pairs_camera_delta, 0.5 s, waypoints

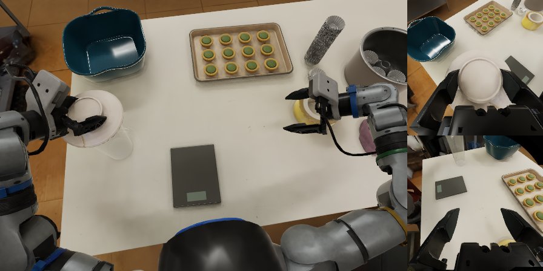R 204 -55 549, -79 8 60, 20 -90 39, 80. L -238 -53 480, 43 -32 84, 82 52 -22, 69. Camera 652, 0 -38 -92

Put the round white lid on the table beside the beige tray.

R: position x=+0 y=+0 z=+0 rotation rx=-0.1 ry=+0.0 rz=+0.0 | L: position x=+112 y=-73 z=+53 rotation rx=+0.0 ry=-3.0 rz=-7.1 grip=-13
